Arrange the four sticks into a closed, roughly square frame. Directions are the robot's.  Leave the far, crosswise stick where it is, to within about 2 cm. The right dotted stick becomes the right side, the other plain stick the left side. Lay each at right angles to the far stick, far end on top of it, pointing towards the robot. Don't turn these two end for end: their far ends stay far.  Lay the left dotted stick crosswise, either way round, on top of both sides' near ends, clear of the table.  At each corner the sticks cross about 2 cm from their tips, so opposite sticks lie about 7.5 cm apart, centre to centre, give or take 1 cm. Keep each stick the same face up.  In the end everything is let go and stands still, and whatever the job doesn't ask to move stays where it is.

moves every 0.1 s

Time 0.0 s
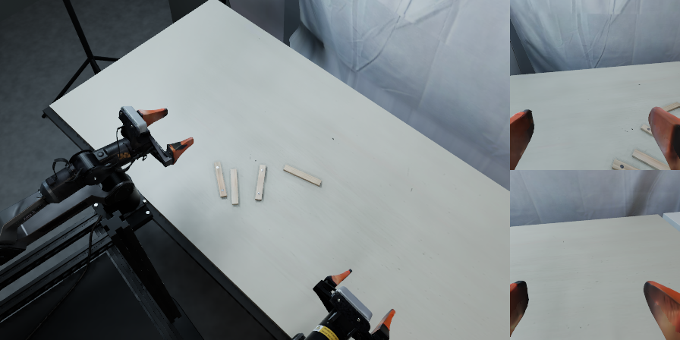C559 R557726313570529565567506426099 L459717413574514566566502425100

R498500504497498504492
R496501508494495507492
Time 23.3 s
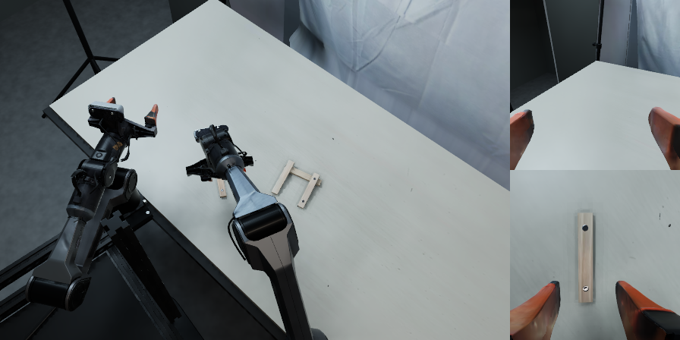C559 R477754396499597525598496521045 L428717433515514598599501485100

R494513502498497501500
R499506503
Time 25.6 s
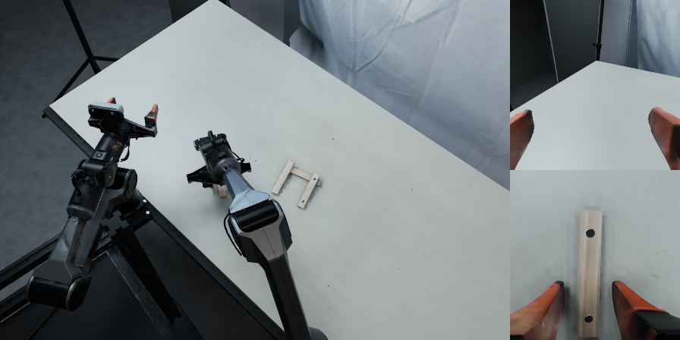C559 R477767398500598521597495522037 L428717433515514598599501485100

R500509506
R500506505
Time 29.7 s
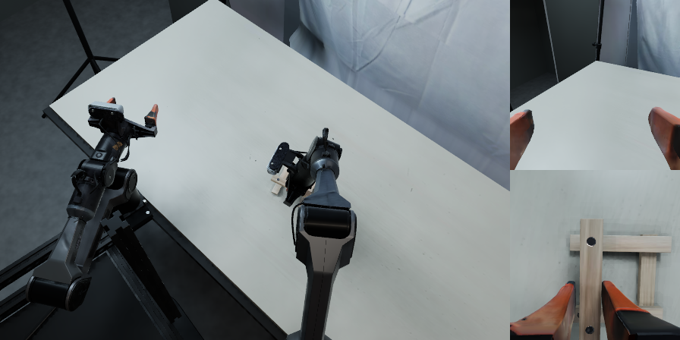C559 R526759389478596517545495589018 L428717433515514598599501485100

R502519497495501501490
R502518497496501501490
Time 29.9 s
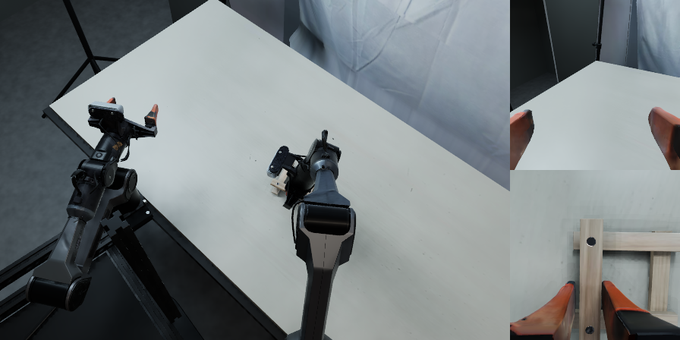C559 R526762388477596514546498589018 L428717433515514598599501485100

R502512498497501500490
R502508499
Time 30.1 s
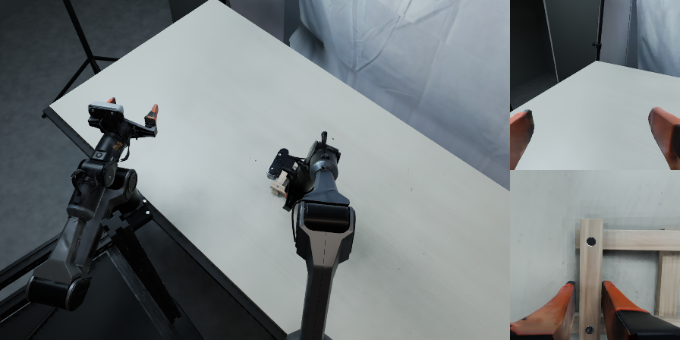C559 R526764388477597512546500589018 L428717433515514598599501485100

R503505500
R503502501
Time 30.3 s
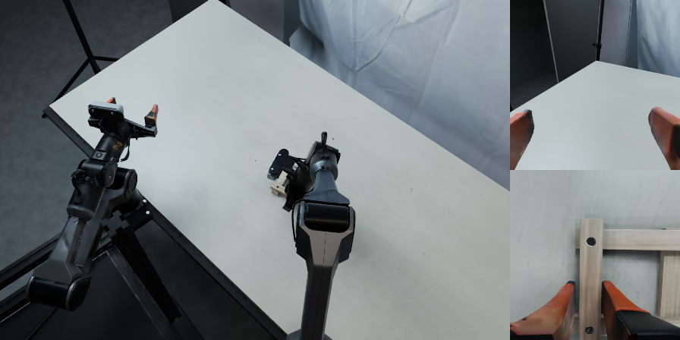C559 R526765388477597512546500589018 L428717433515514598599501485100

R502502501499501500515
R502502501499501500515
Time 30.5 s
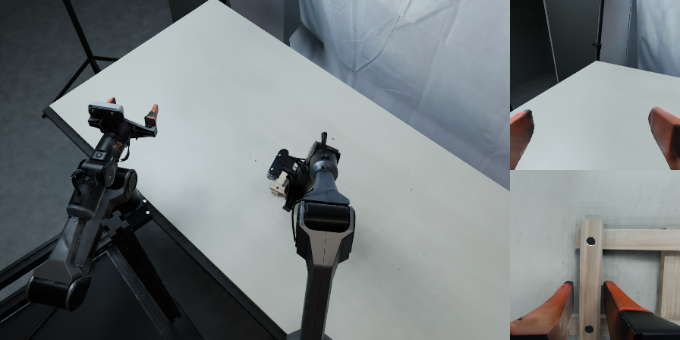C559 R526765388477597512546500589027 L428717433515514598599501485100

R503502501499501500511
R503499502
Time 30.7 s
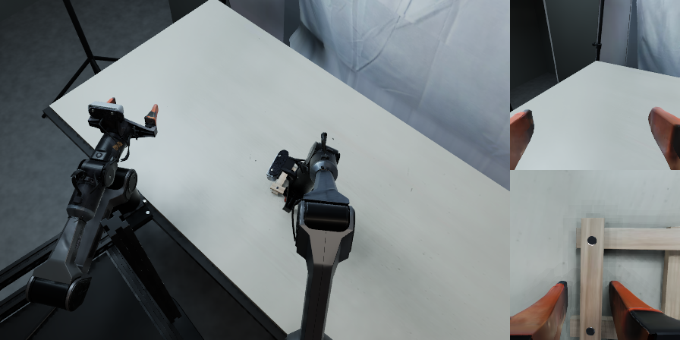C559 R526766387477597511546501589033 L428717433515514598599501485100

R503498502
R503498503
R503488503
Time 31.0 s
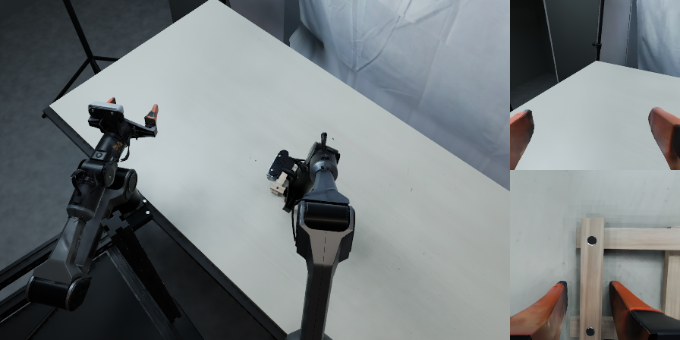C559 R526766388477597511546501589033 L428717433515514598599501485100

R503477502
R510461494501500500536
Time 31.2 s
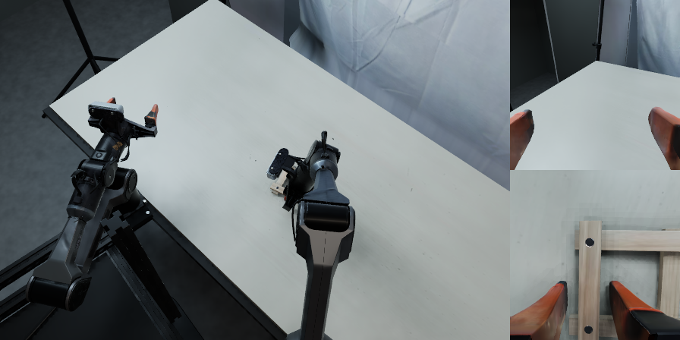C559 R526763388476596512546501589040 L428717433515514598599501485100

R518447485502500499536
R526445475502500499540
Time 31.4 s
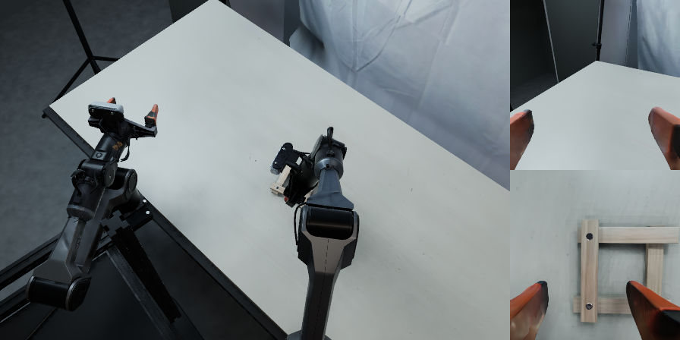C559 R528754387476596514547499588072 L428717433515514598599501485100

R529451466502500499534
R524467466500499499521
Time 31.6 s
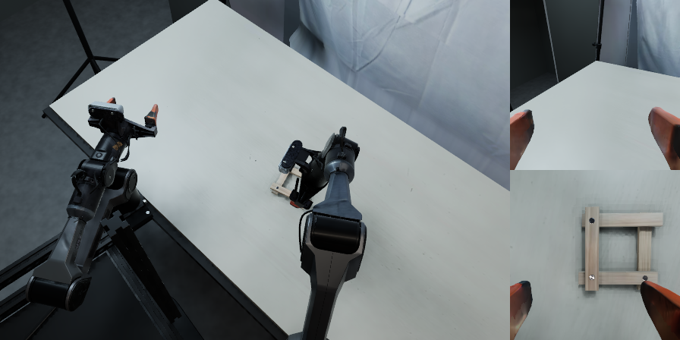C559 R533746382476596517547497588096 L428717433515514598599501485100

R518477471500499499506
R510488481
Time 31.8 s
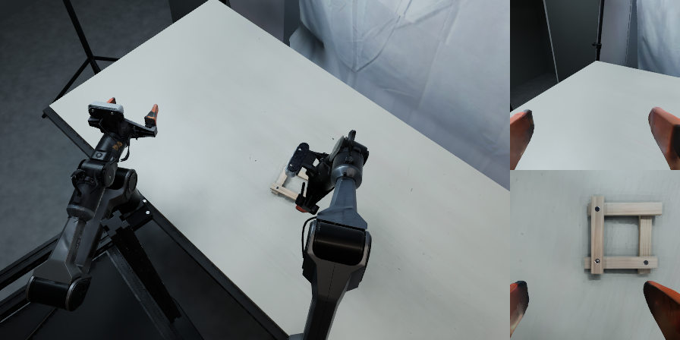C559 R535743378476596517547496588099 L428717433515514598599501485100

R505494488
R503497493
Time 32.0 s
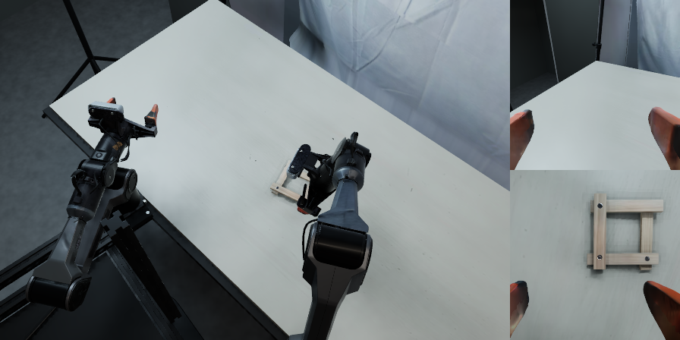C559 R536743377476596517547496588099 L428717433515514598599501485100

R503497495
R503497495
R503497495
R503497495
R503497495
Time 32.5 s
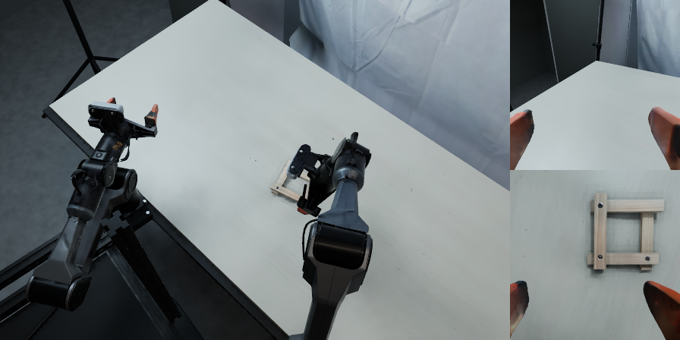C559 R536743377476596517547496588099 L428717433515514598599501485100

R503497495
R502497496
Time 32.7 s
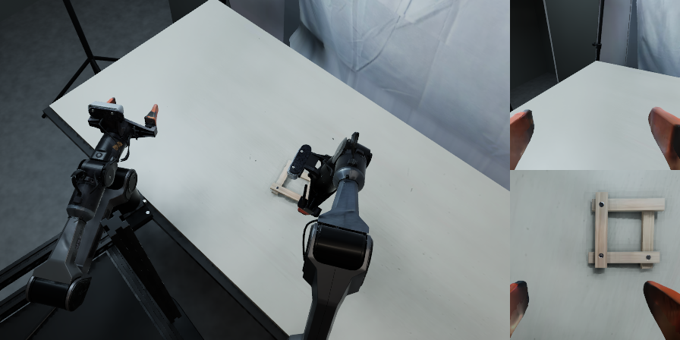C559 R536742377476596517547496588099 L428717433515514598599501485100

R501498497
hold
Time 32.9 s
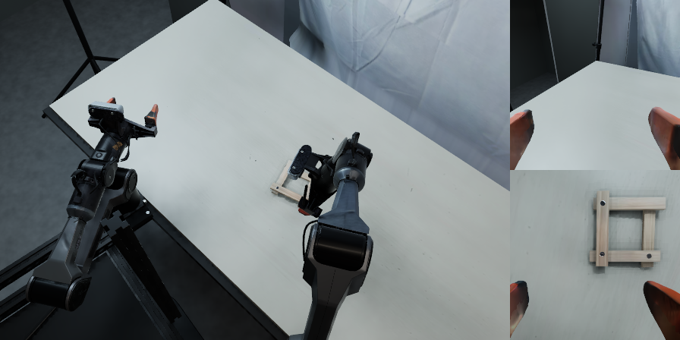C559 R536742376477596516547496588099 L428717433515514598599501485100

hold
hold
